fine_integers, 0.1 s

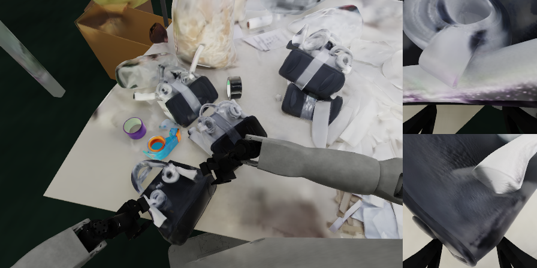R 363 -46 87, -5 58 -81, 100 9 0, 55. L 303 218 53, 21 -54 -82, -93 -36 1, 68. Base. Head -15 63. Camera 175 42 840, 44 -12 -89, -27 -96 0
36258,-4573,8666,-17765,-19381,-5708,5514,30346,21755,5282,22335,-15248,7039,6776,0,0,0,-2640,10923

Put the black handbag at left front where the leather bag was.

35532,-2849,9965,-17552,-19338,-5731,5630,30739,19654,6790,22191,-15173,7356,6796,0,0,0,-2640,10927
